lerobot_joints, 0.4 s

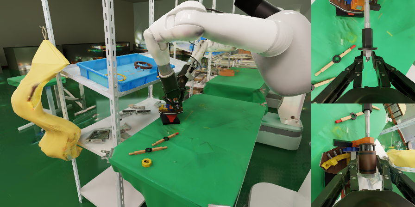R joints 106 -49 -83 70 -57 -54 -35, 469 -8 179, 17 71 -68, 61 47 64, 39. L joints -135 49 114 -69 48 74 -58, 366 128 175, -8 -47 -88, -75 -55 36, 20. Camera 2 988 551, 47 -81 -35, -86 -51 0
{"right_j1.pos": 106.4, "right_j2.pos": -49.3, "right_j3.pos": -82.8, "right_j4.pos": 69.9, "right_j5.pos": -56.8, "right_j6.pos": -54.4, "right_j7.pos": -35.0, "right_grip.pos": 41, "left_j1.pos": -135.1, "left_j2.pos": 49.2, "left_j3.pos": 113.9, "left_j4.pos": -68.8, "left_j5.pos": 48.0, "left_j6.pos": 74.3, "left_j7.pos": -57.7, "left_grip.pos": 21}

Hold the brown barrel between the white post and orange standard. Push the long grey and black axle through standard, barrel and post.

{"right_j1.pos": 106.7, "right_j2.pos": -49.6, "right_j3.pos": -83.0, "right_j4.pos": 69.6, "right_j5.pos": -56.9, "right_j6.pos": -54.7, "right_j7.pos": -34.6, "right_grip.pos": 54, "left_j1.pos": -135.2, "left_j2.pos": 49.1, "left_j3.pos": 113.9, "left_j4.pos": -69.0, "left_j5.pos": 48.1, "left_j6.pos": 74.2, "left_j7.pos": -57.8, "left_grip.pos": 7}
